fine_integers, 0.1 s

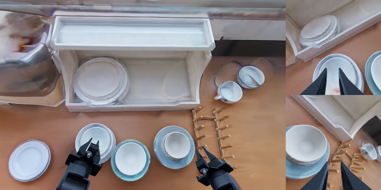R 349 -170 149, 83 14 -54, 45 -74 50, 23. L 396 201 146, 82 -21 -53, -40 -87 -29, 21. Camera 306 69 782, 38 -7 -92, -5 -100 5
34863,-17012,14936,23711,10126,13658,2256,39647,20114,14612,-25902,7900,-14942,2075

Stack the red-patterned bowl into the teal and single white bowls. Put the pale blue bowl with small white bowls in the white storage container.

32371,-15526,14340,22846,12327,12663,2388,38069,19195,13944,-25661,9649,-14215,2186
